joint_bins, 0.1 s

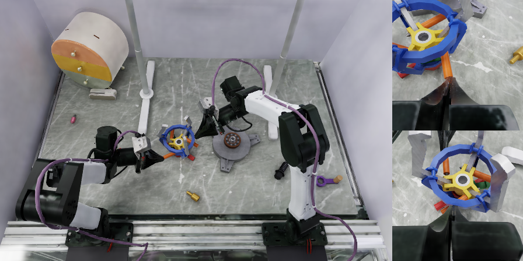R joints 25 119 85 -44 -69 -78, 309 2 102, -33 88 -34, 93 36 0, 0. L joints -7 81 16 31 64 31, 237 128 68, 24 -94 -24, -97 -25 2, 0. Camera -175 42 954, 51 -4 -86, -1 -100 4

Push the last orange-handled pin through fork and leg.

128 128 128 128 128 128 0 128 128 128 128 128 128 0
